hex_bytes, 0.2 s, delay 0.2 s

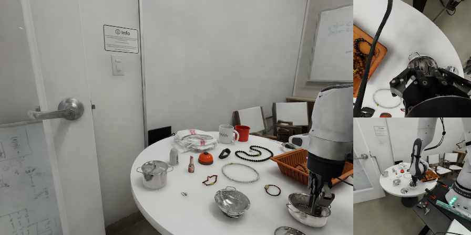R 394 369 427, 1 100 -1, -40 0 -92, 23. Camera 403, 0 25 97, 100 -1 0

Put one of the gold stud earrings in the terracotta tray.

7FB800831800800800B99
